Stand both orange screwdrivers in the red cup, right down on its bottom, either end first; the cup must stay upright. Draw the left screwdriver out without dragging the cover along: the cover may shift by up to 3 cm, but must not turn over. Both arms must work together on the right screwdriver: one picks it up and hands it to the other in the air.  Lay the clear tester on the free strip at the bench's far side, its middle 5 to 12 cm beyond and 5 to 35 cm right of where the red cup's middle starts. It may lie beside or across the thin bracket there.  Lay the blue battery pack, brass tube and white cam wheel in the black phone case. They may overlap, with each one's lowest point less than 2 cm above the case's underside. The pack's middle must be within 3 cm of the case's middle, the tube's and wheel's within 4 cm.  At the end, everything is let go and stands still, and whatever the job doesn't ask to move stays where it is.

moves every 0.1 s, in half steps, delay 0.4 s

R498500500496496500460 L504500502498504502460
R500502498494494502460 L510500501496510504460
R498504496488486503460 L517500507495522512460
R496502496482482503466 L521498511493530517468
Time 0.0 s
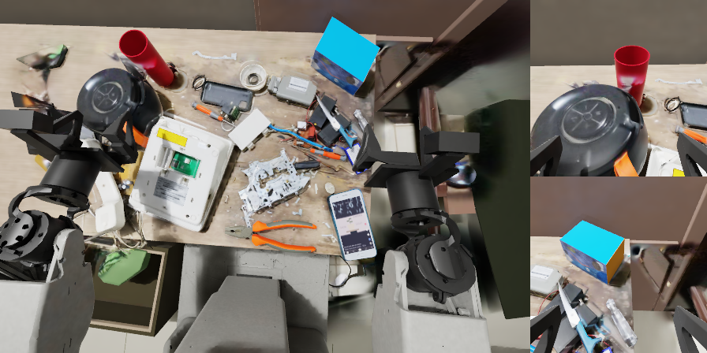C584 R551594280506537593600499494089e534581121 L424592288504537593600504495089e419581128

R498502496480478501482 L521496513491534521485
R498498498480476501494 L519498513489534521495
R498500498478476503500 L523498512489534521500
R500500498478476501500 L521498513491534521500
R498498500478474501500e597494538 L519498513491534521500
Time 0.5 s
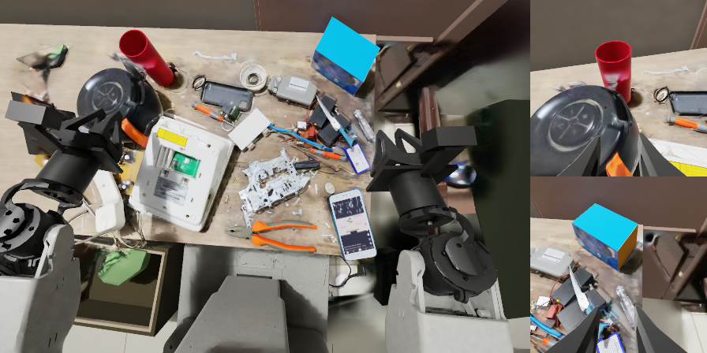C584 R549596278495548588600501505024e541582123 L427593289515542589597510479026e409581132

R498502498478474503500e603488539 L519500513491534521500
R500502498478474501500 L519498515491534521500
R500506498476476502500 L519498515491534521500
R496504498476476502500 L515496515492534523500
R498508494472470502500e722396577 L515496515492534523500
